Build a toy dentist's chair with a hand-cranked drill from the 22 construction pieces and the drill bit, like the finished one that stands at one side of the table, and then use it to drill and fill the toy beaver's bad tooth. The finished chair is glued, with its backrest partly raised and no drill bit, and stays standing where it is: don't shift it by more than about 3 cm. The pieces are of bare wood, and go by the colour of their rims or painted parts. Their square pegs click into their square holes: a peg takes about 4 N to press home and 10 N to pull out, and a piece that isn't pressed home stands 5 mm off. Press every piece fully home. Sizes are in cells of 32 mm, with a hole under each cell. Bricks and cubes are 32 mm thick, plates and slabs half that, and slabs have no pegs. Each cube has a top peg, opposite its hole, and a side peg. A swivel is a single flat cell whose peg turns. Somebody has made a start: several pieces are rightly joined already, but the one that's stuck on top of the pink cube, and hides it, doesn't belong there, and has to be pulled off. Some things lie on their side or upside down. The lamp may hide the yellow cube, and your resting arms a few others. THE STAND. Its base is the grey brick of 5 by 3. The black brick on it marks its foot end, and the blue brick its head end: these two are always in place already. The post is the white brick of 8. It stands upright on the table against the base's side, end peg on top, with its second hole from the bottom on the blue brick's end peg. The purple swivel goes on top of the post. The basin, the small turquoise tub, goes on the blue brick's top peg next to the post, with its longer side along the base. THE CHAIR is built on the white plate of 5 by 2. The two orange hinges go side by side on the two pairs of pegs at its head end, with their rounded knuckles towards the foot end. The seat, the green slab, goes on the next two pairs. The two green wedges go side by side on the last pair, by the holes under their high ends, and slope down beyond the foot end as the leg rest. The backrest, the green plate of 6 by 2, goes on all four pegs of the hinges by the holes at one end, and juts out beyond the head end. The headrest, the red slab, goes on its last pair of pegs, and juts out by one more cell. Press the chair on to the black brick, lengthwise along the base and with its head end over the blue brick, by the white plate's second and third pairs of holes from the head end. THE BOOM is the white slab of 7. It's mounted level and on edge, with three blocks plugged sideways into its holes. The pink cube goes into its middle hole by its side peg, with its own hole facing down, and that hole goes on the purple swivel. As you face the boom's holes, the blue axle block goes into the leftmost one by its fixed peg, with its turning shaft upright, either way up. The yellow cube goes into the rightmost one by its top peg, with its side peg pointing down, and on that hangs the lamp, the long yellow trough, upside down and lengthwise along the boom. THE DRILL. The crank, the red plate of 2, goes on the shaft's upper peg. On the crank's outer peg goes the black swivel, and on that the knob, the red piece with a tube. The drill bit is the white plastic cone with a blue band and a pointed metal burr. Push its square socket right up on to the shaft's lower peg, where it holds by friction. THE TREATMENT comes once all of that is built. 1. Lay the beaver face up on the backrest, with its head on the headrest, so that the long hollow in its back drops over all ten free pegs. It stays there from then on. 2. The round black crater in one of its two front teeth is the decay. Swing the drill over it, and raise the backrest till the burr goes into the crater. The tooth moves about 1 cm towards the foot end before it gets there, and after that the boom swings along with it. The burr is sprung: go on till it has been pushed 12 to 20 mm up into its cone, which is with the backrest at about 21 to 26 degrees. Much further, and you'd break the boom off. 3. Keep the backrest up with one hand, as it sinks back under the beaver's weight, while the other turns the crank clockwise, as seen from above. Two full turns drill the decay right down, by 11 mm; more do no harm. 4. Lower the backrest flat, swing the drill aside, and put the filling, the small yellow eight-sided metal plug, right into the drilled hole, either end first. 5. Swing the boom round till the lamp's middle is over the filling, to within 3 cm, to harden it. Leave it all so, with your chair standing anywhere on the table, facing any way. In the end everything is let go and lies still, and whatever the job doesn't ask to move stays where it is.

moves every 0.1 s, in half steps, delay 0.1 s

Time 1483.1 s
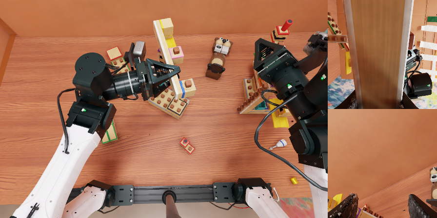C570 R561595327481521596579562502046 L509601313597501524501400501031

R499474484508500501500 L500488498
R501474484508500501500 L500492498
R499474484508500501500 L500494498
R499474484508500501500 L500492498
R499474484508500501500 L500494498
R499474484508500501500 L498494498
R499474484508500501500 L498494498
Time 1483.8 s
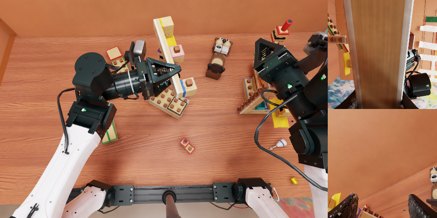C570 R561595327481520596578562502046 L510600313597500525500400501031

R501476486506500499500 L500494498
R500484492 L498494498
R500496498 L498494498
L498494498
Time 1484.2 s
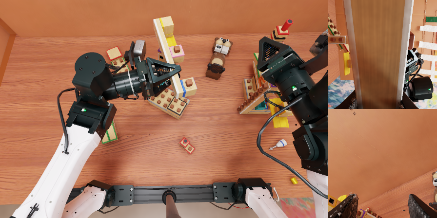C570 R561592325482517597578562504046 L510600313597500525500400501031

R500504500 L500494498
L500494498
L498494498
L500496498
L500496498
R527500497499508504500 L500496498
R554496492501518506500 L500496498
R572510497495524505500 L498496498
R575528504489524502500 L498496498
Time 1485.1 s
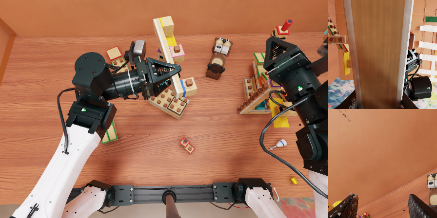C570 R567591325488517598578563499046 L510600313597500525500400500031

R551530510490518500500 L498496498
R553538512486516497500 L498496498
R561550511482518497500 L498496498
R557546511484516497500 L500496498
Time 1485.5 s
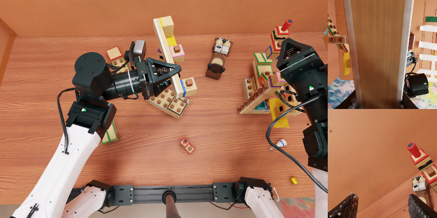C570 R577594325500521598577563487046 L510600313597500525500400500031

R557548509483516495500 L500496498
R564556506481518494500 L500496498
R556552506483514495500 L498496498
R558554503480516496500
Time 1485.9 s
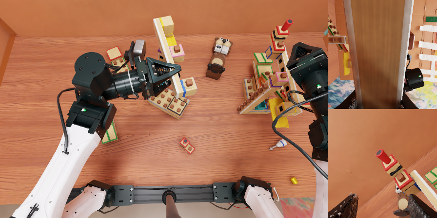C570 R587599326510528595575560474046 L510600313597500525500400500031

R565562498478518498500
R557556499480514498500
R560556495480514496500
R563560489478516498500
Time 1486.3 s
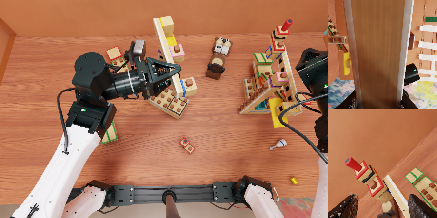C570 R597605325520536591573557462046 L510600313597500525500400500031

R552556492480514498500
R555560488480514500500
R565562482480516500500
R556560484480514500500
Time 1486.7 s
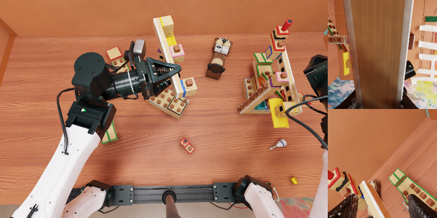C570 R606610323528542586569554451046 L510599313597500525500400500031

R555566480477514502500
R558572474475514503500
R551564477479512504500
R552568473479514504500
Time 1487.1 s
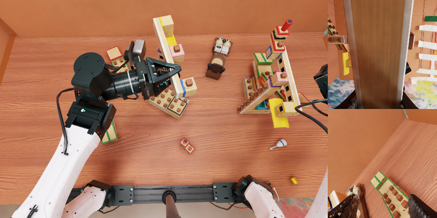C570 R615615319536549579563550441046 L510599312597500525500400500031

R555570466477514506500
R546568470478512506500
R547568466478512508500
R550570461478514508500
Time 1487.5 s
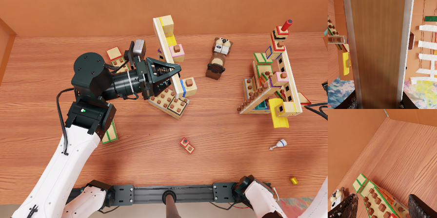C570 R624621314542555572557546432046 L510599312597500525500400500031

R543564465480512508500
R542570463480512510500
R545574457479514512500
R540568463482512511500
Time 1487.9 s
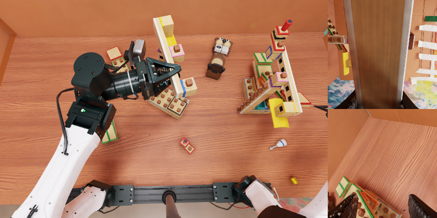C570 R632627308546562564549542424046 L510599312597500525500400500031

R535578464479510514500
R534588462476510520500
R524578468480508519500
R511586474476504520500
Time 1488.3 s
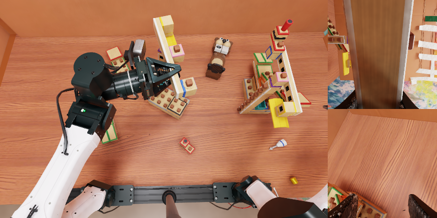C570 R639634302547570555541538417046 L510599312597500525500400500031

R499594475473500523500
R498588477476500522500
R493594474473498523500
R486598469469498525500
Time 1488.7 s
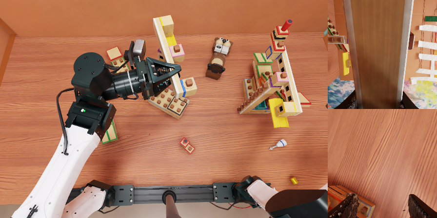C570 R639644299540579546536533413046 L510599312597500525500400500031

R485590473473498523500
R482594468471496525500
R477596461468496529500
R478584465473496525500
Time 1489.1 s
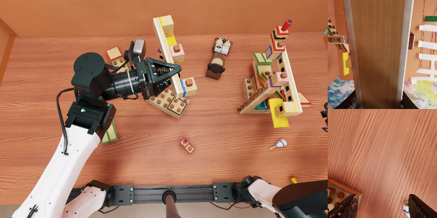C570 R637655296530589535534525409046 L510599312597500525500400500031

R474586463471496527500
R467588457468494531500
R472576462473494525500
R466574463472492527500
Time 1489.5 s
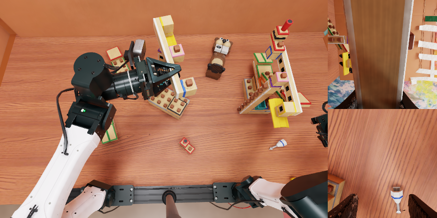C570 R634665291517596523532516407046 L510599312597500525500400500031

R458570462472490529500
R464562467475492526500
R462554477475490524500
R457546480478488522500
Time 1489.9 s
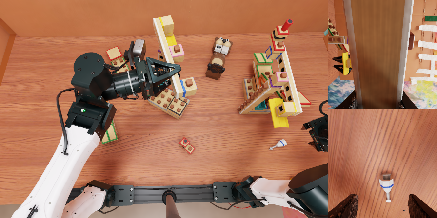C570 R630672287505599511534509406046 L510599312597500525500400500031

R456542484478488522500
R465532491485488515500
R470528498485490514500
R473524501488490512500
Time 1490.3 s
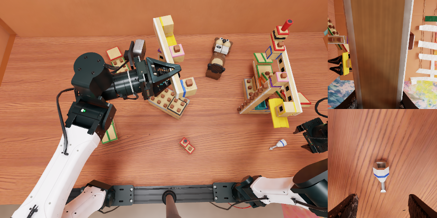C570 R626676285496600502537504407046 L510599312597500525500400500031

R473524503487490514500
R481522503492494509500
R489522504495496505500
R489522502495496505500
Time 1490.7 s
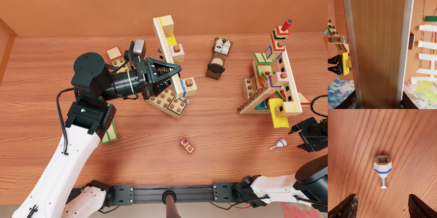C570 R623679285492600498539501408046 L510599312597500525500400500031

R490524500495496505500
R488524500495496505500
R488522498495498503500
R486520497495498505500
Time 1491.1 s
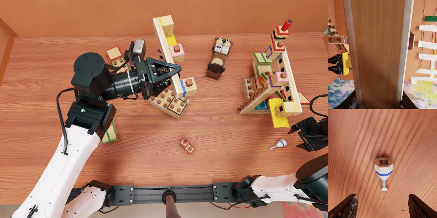C570 R623679286492600498540501408046 L510599312597500525500400500031

R485520495495498505500
R483520495495498507500
R483520493495498507500
R483520493495498507500
R483520495495498507500
R483520495495498507500
R483520495495498507500
R483520495495498507500
R483520493495498507500
R485518493495498505500
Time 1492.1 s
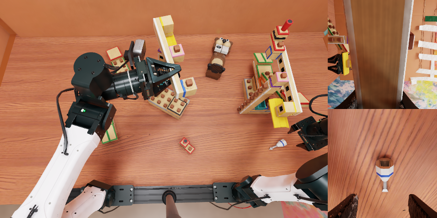C570 R623680286492600497540501409046 L510599312597500525500400500031

R491512496
R494508497
R494508497
R494508497
R494508497
R494508497
R494508497
R494506497
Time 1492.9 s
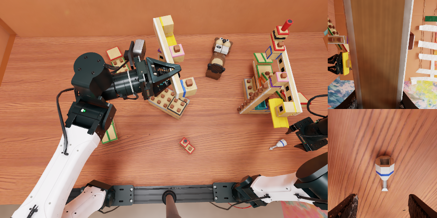C570 R622681286491599496541500409046 L510599312597500525500400500031

R496504497
hold
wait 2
R495524495500498502500
R491542492
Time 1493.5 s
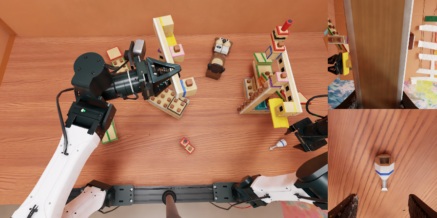C570 R622682285490599496541500409046 L510599312597500525500400500031

R490538490
R491536492
R496532499
R494526497
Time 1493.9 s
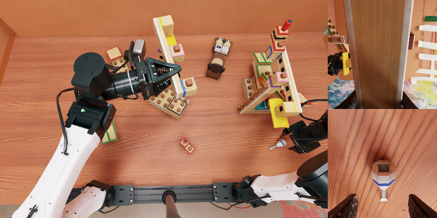C570 R621689284490599496541500409046 L510599312597500525500400500031

R494524497
R496520499
R496520499
R496518499
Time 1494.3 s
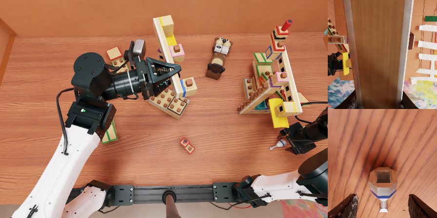C570 R620693284490599495541500409046 L510599312597500525500400500031

R496514499
R496514499
R498514502
R498512502
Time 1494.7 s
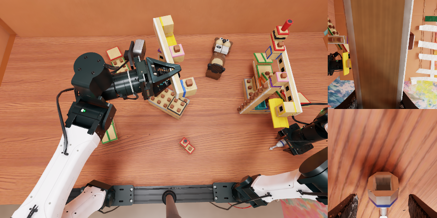C570 R620696284490599495541500409046 L510599312597500525500400500031

R498508502
hold
hold
hold
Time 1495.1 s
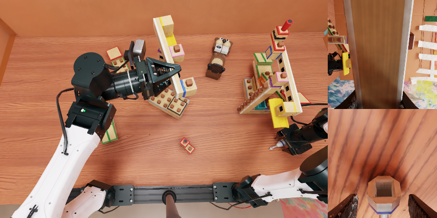C570 R620697284489599495541500409046 L510599312597500525500400500031

hold
R498500500502498500460
R498500500502498500460
R498498500502498500476
R498498500502498500476
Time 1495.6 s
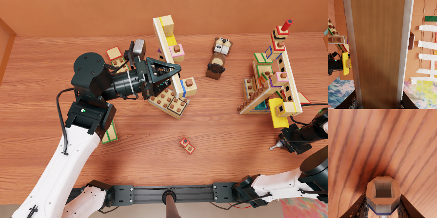C570 R620697284490599495542500409025 L510599312597500525500400500031

R498498500502498500476
hold
hold
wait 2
R502490502
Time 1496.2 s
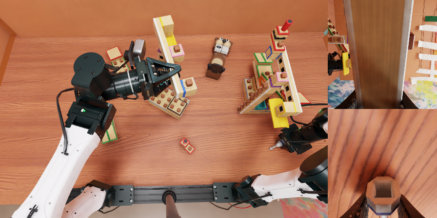C570 R620697284489599495542500409025 L510599312597500525500400500031

R506482503502500498490
R510470502502504498490
R516458499502508498490
R537454497507518497490
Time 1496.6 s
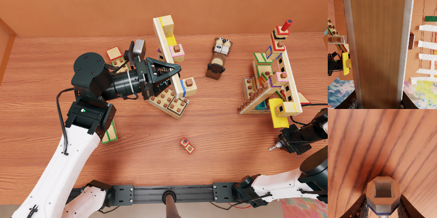C570 R618697283487599493543499410025 L510599312597500525500400500031

R559454499511526494490
R567444511518522491490
R565436524523512488490
R559418544530496483490
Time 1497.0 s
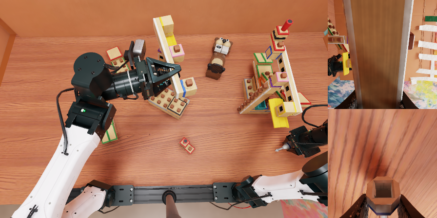C570 R624692282487599497535502406025 L510599312597500525500400500031

R555402553535486478490
R550388558539478475490
R546382557539474475490
R537380554537472474490
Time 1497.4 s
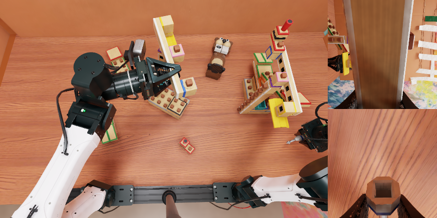C570 R631681288496599511542512410025 L510599312597500525500400500031

R531378551535472474490
R526374548536472472490
R522370545536470470490
R515368541534470470490
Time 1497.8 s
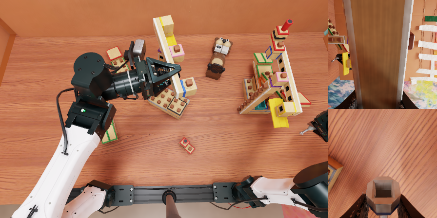C570 R635666295505596526557519420025 L510599312597500525500400500031

R509368538532468469490
R502366533532468469490
R498366530533468467490
R491364527531468467490
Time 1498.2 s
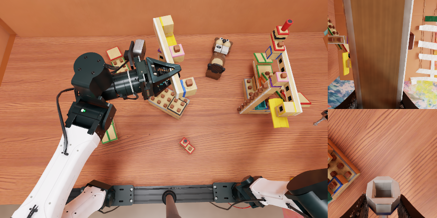C570 R636649300513590541571520433025 L510599312597500525500400500031

R486362522531470467490
R480364519529470465490
R475364516529468465490
R462368517529468467490
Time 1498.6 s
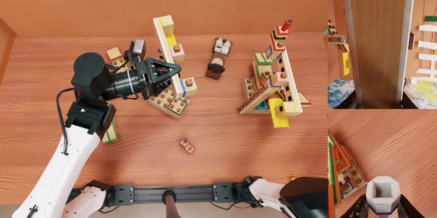C570 R634632303520582554583516446025 L510599312597500525500400500031

R454374520528468469490
R436384525529468475490
R426390527530468479490
R416398527529468485490
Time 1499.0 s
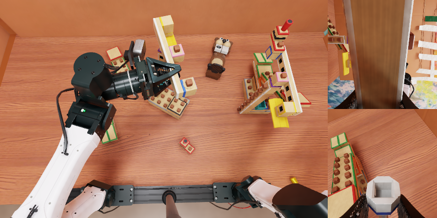C570 R628617306522572566592508461025 L510599312597500525500400500031

R412402526529468489490
R407404521530468491490
R403406516530468493490
R400406510530468493490
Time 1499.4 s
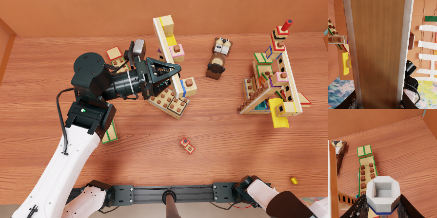C570 R616607310514563577597507477025 L510599312597500525500400500031

R400406504530468493490
R399412497529468495490
R398414493529468497490
R426432492523478498490
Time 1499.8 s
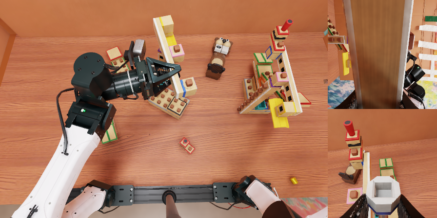C570 R602596312502553585600505494025 L510599312597500525500400500031

R457450492516488501490
R481464494510494502490
R486470497508496501490
R488472498508498501490
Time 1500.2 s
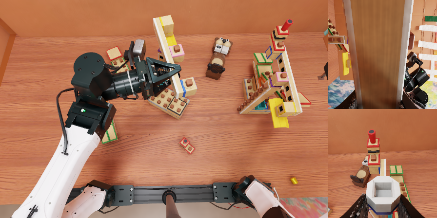C570 R596592311497548588600504501025 L510599312597500525500400500031

R490476498506498501490
R490476498506498501490
R490474498506498501490
R490474498506498501490
R490476498506498501490
R490478498506498501490
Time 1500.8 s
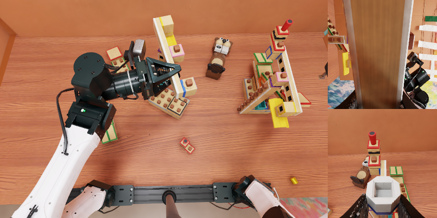C570 R596592311497548588600504501025 L510599312597500525500400500031

R490478498506498501490
R490478498506498503490
R490478498506498503490
R490478498506498501490
R490478498506498501490
R491478496506498503490
R491478496506498503490
R490478498506498501490
R490478498506498501490
R491478496
R491478496
R491478496
R491478496506498501490
R491478496
R492480499
R465468493510490502490
R437458486514482501490
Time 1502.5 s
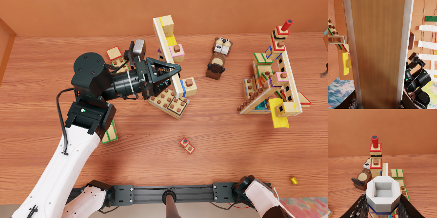C570 R595590311496546589600504503025 L510599312597500525500400500031

R419448479518474499490
R414442472521474498490
R433456477514480499490
R437462476512480500490
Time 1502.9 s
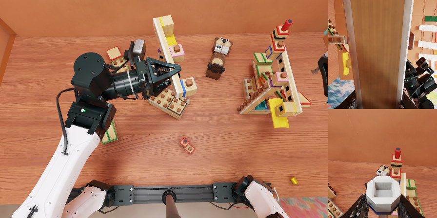C570 R583582308485538591599501516025 L510599312597500525500400500031

R438466474512478502490
R447472478510480502490
R442472473512480502490
R436474470512478502490
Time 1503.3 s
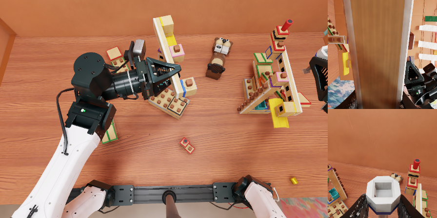C570 R574577305475532591596499526025 L510599312597500525500400500031

R456496486503488507490
R478520506494498509490
R507554530484510511490
R531582551475522514490
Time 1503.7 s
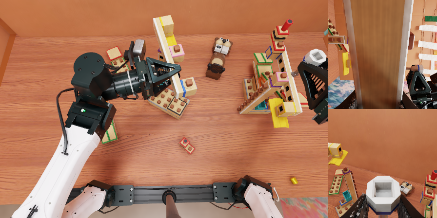C570 R565575301466527590594499535025 L510599312597500525500400500031

R533568541478522510490
R520570534480522507490
R508574534485520503490
R509566526486518501490
